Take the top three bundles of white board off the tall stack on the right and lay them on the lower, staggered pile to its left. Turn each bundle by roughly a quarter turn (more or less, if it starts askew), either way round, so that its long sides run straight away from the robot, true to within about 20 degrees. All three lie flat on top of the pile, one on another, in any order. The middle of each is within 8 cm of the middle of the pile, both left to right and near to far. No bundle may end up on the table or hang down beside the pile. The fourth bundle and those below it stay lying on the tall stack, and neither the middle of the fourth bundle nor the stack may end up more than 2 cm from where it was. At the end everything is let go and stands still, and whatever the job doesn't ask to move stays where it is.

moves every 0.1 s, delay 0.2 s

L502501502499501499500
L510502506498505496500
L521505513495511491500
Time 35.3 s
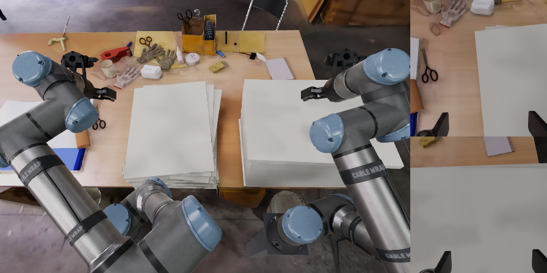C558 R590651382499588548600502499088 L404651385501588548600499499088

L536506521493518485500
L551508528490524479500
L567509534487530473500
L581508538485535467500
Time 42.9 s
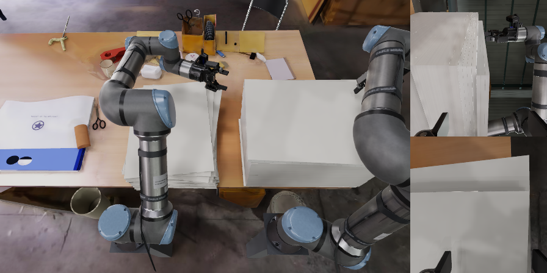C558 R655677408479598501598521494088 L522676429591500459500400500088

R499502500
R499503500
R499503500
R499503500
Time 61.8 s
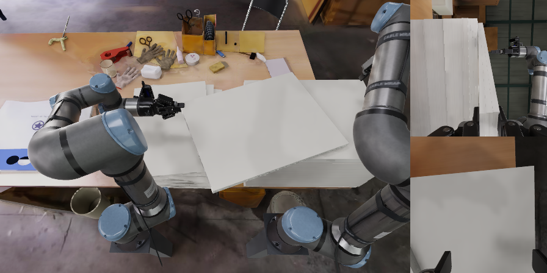C558 R650660408479598501598521495088 L474676395600501499501400500022

L499500480500497499490
L499500479499497500490
L499500481499497500490
L499500479499497500490
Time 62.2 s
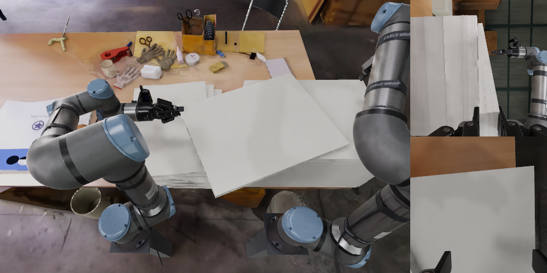C558 R650660408479598501598521495088 L473676390600500502500400500022

L500500479500496500490
L500500481500497500490
L500500481500497500490
L501500481500497500490
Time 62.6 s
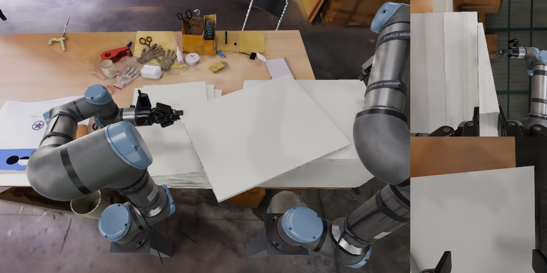C558 R650660408479598501598521495088 L473676385600500504500400500022

L501500482500497500490
L501500485
L501500486499497500490
L501500487
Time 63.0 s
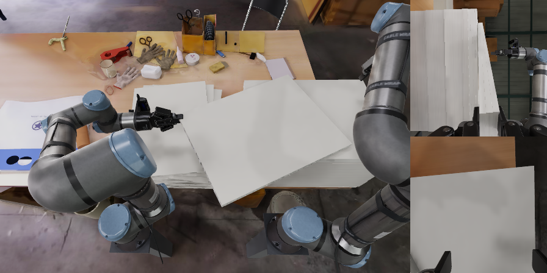C558 R650660408479598501598521495088 L473676381600500507500400500022

L501500487
L501500488499498499490
L501500488
L501500489
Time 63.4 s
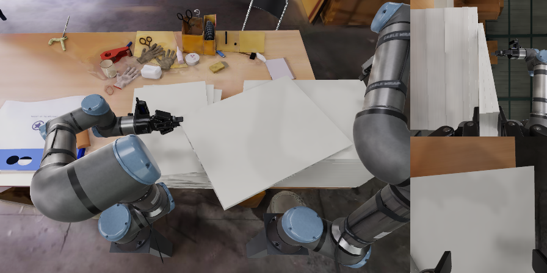C558 R650660408479598501598521495088 L474676378600501509501400500022

L501500490500498500490
L500500491
L500500492
L500500493
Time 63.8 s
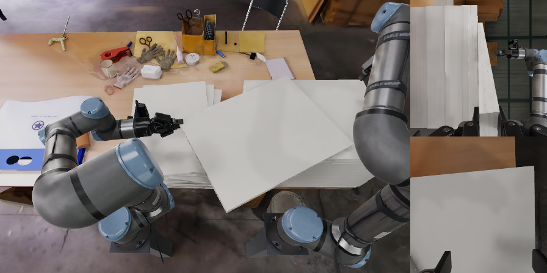C558 R650660408479598501598521495088 L474676376599500511500400500022

L501500493
L501500494499499499490
L501500494
L501499494
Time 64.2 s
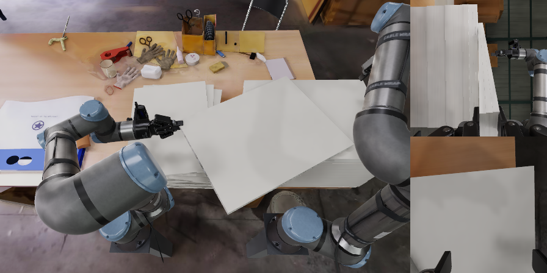C558 R650660408479598501598521495088 L474676374599501512501400499022

L500499495
L500499495
L500500496
L500501496500499500490
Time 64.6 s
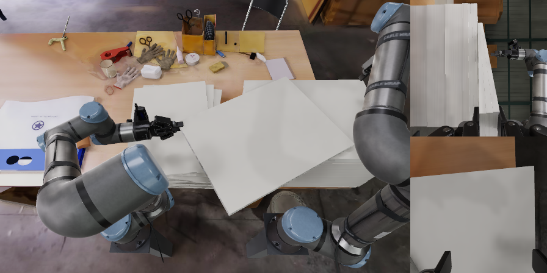C558 R650660408479598501598521495088 L474676373599500512500400500022

L501502496
L501502496
L501503496
L500503497
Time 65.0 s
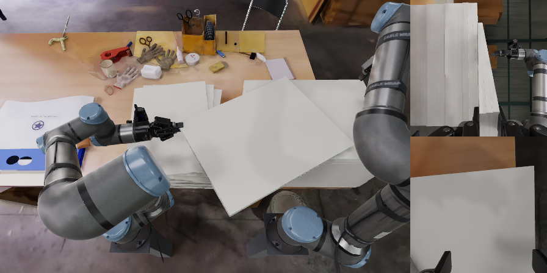C558 R650660408479598501598521495088 L474676372599500513500400500022

L500502497
L500502498500500500540
L500501499500500500540
L500500499500500500540
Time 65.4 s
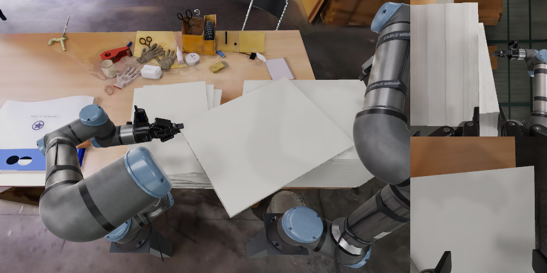C558 R650660408479598501598521495088 L474677371599500514500400500022

L500500499499500500540
L500500500499500500540
L500500500499500500540
L500500500499500499534
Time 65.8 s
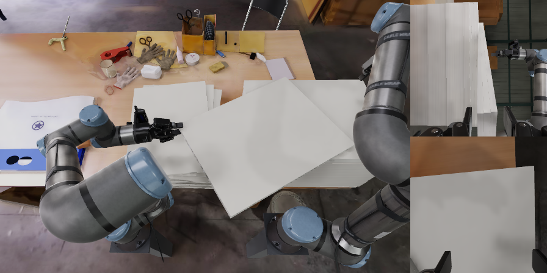C558 R650660408479598501598521495088 L474677371599500514501400499046

L500500500500500500527
L500500500500500500526
L500500500500500500519
L500500500500500500505
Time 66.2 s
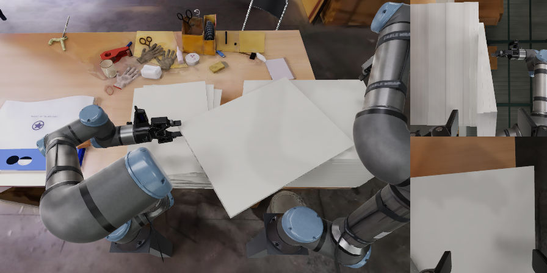C558 R650660408479598501598521495088 L474677371599500514500400500076

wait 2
L500499502500501500500
L501495506500504500500
L505489514500508500500
L510483524501514500500
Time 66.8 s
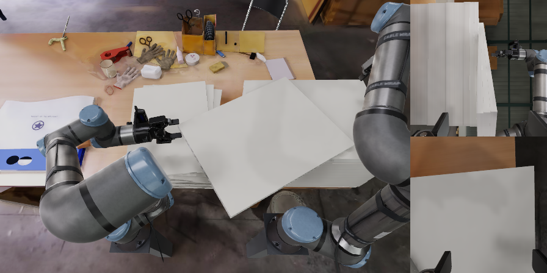C558 R650660408479598501598521495088 L474677371599500513500400500088

L518480535500519500500
L530480545501524500500
L545485553500528500500
L562492557500531500500
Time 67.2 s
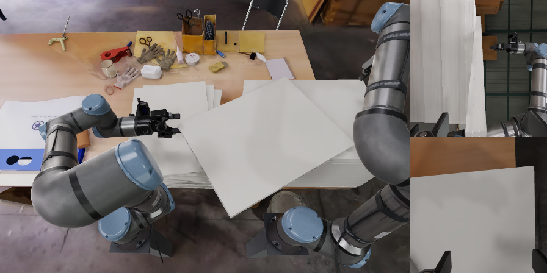C558 R650660408479598501598521495088 L476674376600500503500400500088

L579502557500533500500
L595512552500533500500
L606522543500532500500
L611529531500530500500
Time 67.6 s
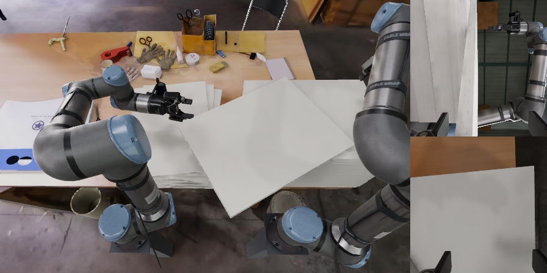C558 R650660408479598501598521495088 L489671389598500479500400500088

L607532519500526500500
L594531510500522500500
L573525503500516500500
L549518500500511500500
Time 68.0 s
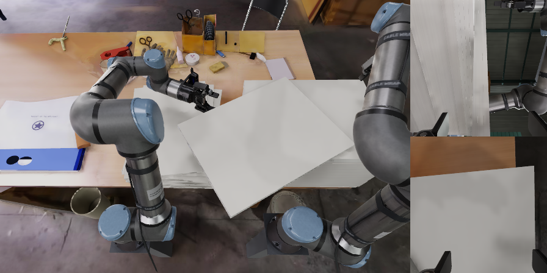C558 R650660408479598501598521495088 L513677398589500455500400500088

L529511499500506500500
L515506500500503500500
L507502500
L504501500
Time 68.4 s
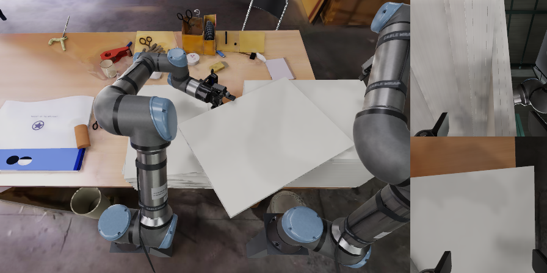C558 R650660408479598501598521495088 L527682398584500445500400500088

L502500500
hold
hold
hold
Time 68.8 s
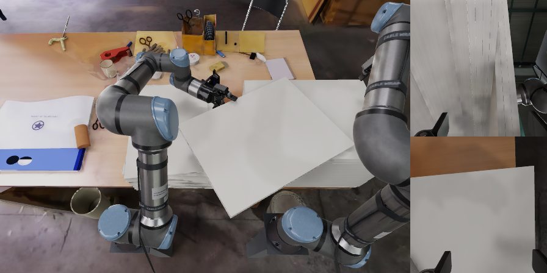C558 R650660408479598501598521495088 L529682398583500445500400500088

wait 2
L505490497500500500477
L510481493500500500477
L512479492500500500460
L512480491501500500460
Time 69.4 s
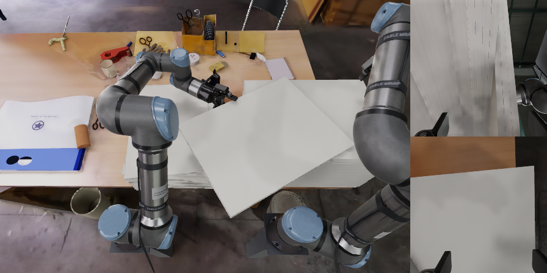C558 R650660408479598501598521495088 L529682398583500445500400501088

L509486493501500500460
L505491495501500500460
L503494497500500500460
L501496498500500500460
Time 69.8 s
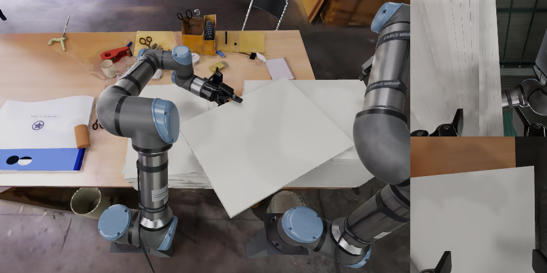C558 R650660408479598501598521495088 L532677396583500445500400500053

L501497499500500500460
L500498499500500500465
L500498499500500500477
L500498499500500500479
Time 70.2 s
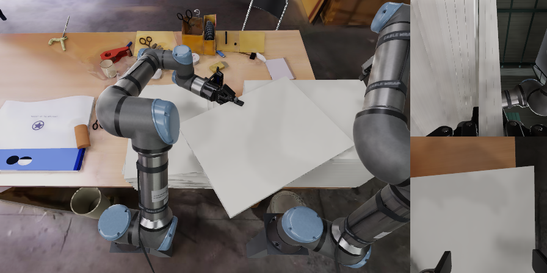C558 R650660408479598501598521495088 L532677396583500445500400500023

L500498499500500500479
L500499499500500500479
hold
L499498501501500500490
L498498503502500501490
L496498506
L495498510
L493498512
L492498514
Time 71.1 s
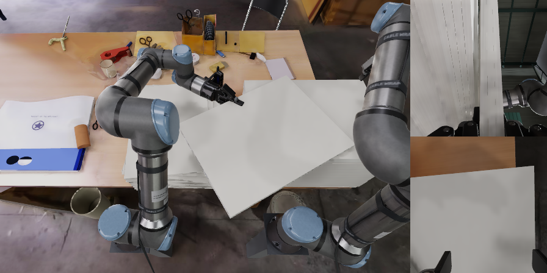C558 R650660408479598501598521495088 L532676396583501445501400500022

L492500515
L492500515
L492500515
L491500515
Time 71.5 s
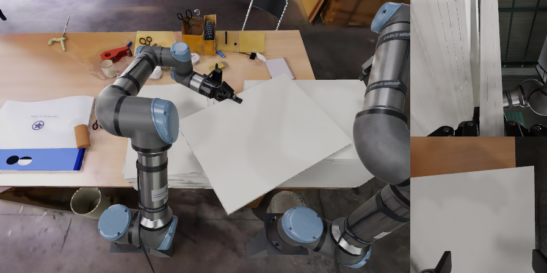C558 R650660408479598501598521495088 L531676399583502445501400498022

L491500515
L491500515
L491500515
L492500515
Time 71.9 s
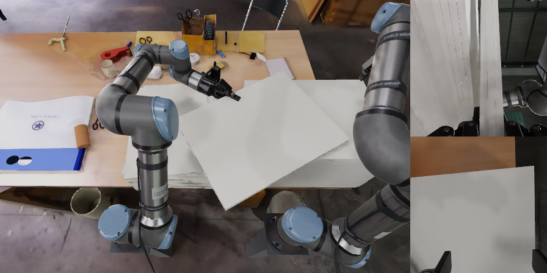C558 R650660408479598501598521495088 L529675402583502445501400498022

L492500515
L492500515
L491500515
L491500515
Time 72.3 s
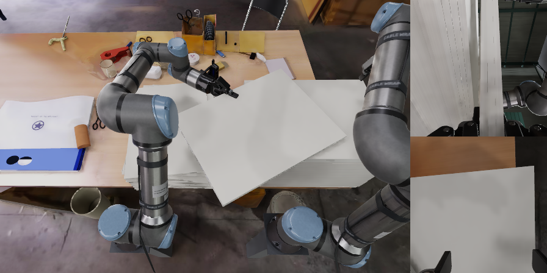C558 R650660408479598501598521495088 L527675405583502445501400498022

L491499515501500500490
L491498515
L492493514503500501490
L492490514504500502490
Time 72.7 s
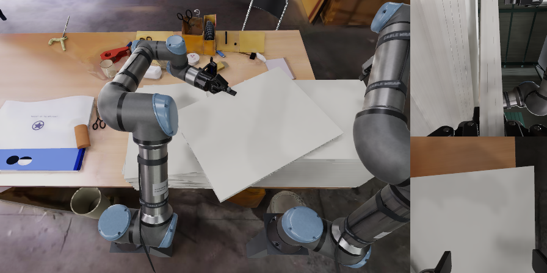C558 R650660408479598501598521495088 L525675409583502445501400498022

L493482513506500504490
L493476513508500505490
L494466511510500506490
L494459509512500506490
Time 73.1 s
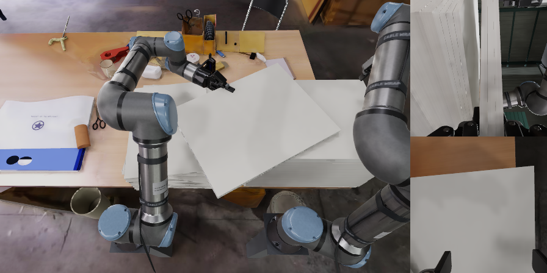C558 R650660408479598501598521495088 L524673412583505445503400495022

L495455508513500507490
L495453507514500507490
L496453505514500507490
L497453504515499508490
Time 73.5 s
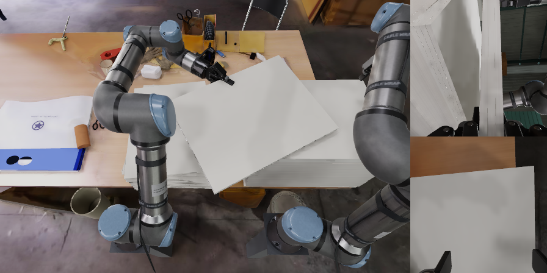C558 R650660408479598501598521495088 L523664414582514445508401486022

L498454503515499508490
L499454502515499508490
L499455501514500507490
L500456500514500507490
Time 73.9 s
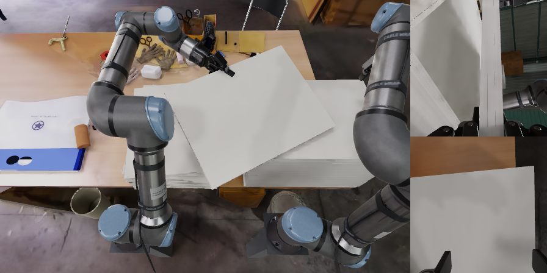C558 R650660408479598501598521495088 L522653415581525448514404475022

L500457499514500507490
L501457499514500507490
L501458498514500507490
L502458497514499507490
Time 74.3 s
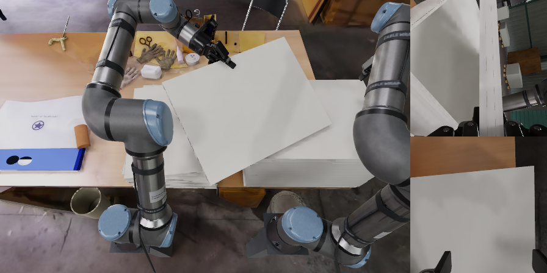C558 R650660408479598501598521495088 L522643415579536451520409464022

L502459496514499507490
L503459495514499507490
L503460494515500507490
L504460493515500507490
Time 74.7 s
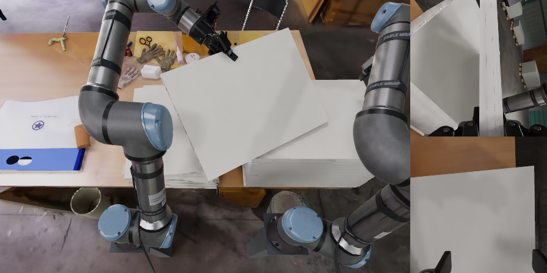C558 R650660408479598501598521495088 L522634414577546456525415455022

L505461492515500508490
L505461491515500508490
L508458486517500509490
L510455481519500509490
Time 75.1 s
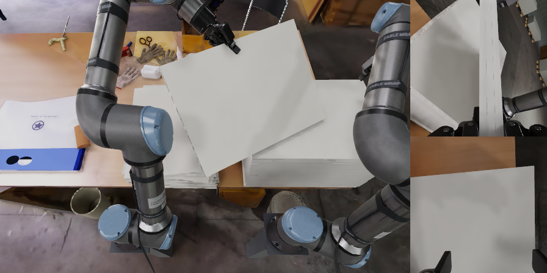C558 R650660408479598501598521495088 L523625412574556461530422445022

L513452475521499510490
L516451471522499511490
L518453467523499511490
L519455465523500512490
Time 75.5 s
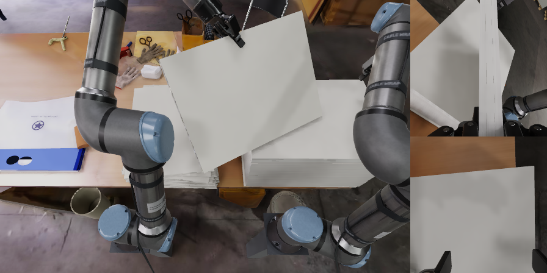C558 R650660408479598501598521495088 L526615408568566470536434434022

L520459463523500511490
L520463463522500511490
L518470467519500509490
L515475472516499507490
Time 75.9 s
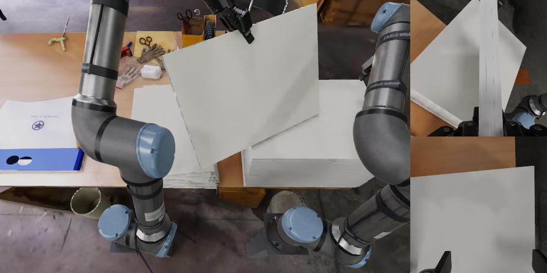C558 R650660408479598501598521495088 L530605400561577483542451424022

L513480477513499505490
L510485483510499504490
L509487485508500503490
L508489487508500503490
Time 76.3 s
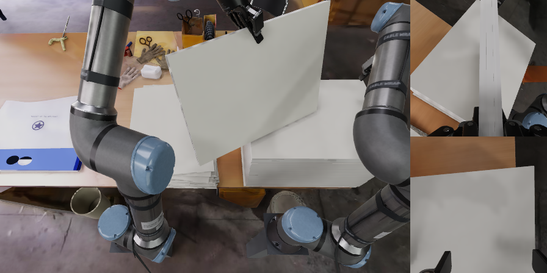C558 R650660408479598501598521495088 L534599392555583494545464418022

L507490487507500503490
L506491489507500502490
L506491490506500502490
L505491491506500502490
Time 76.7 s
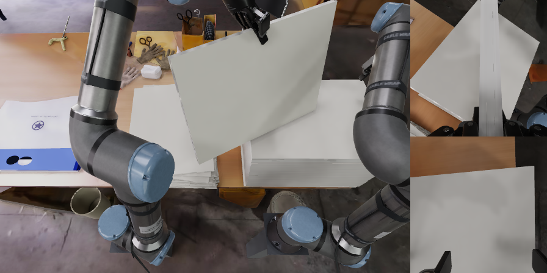C558 R650660408479598501598521495088 L536597389553585499546470416022

L505492491505500502490
L504493493505500501490
L504492493505500501490
L504492494504500501490
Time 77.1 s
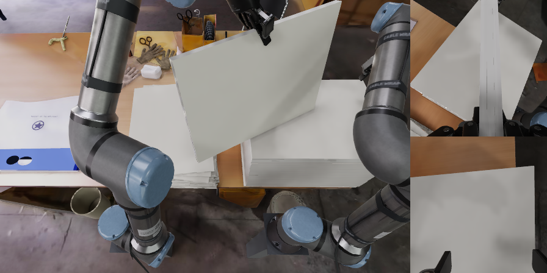C558 R650660408479598501598521495088 L537596386551586502546475415022

L504493494504500501490
L503494495503500501490
L503494496503500500490
L503493496503500500490
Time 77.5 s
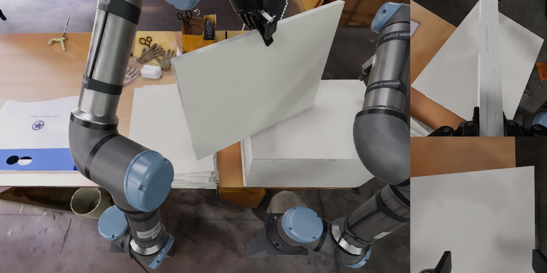C558 R650660408479598501598521495088 L538595385550587505547478414022

L503493497
L502493498
L502492499
L501492500
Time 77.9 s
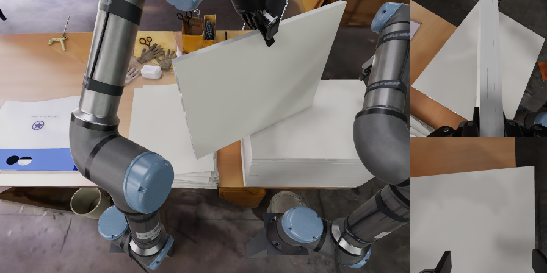C558 R650660408479598501598521495088 L539595384549587506547480414022

L501492500
L501492500
L501491500
L501490500
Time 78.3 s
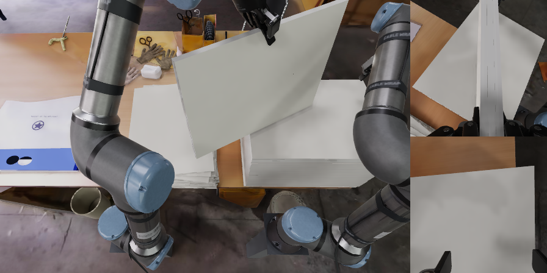C558 R650660408479598501598521495088 L539593383549587507547480414022

L501491501
L501493501
L501495501
L501496501
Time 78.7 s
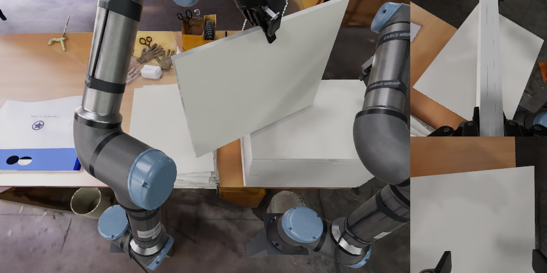C558 R650660408479598501598521495088 L539592383549587507547480414022

L500497500
L500497500
L500497500
L500497500
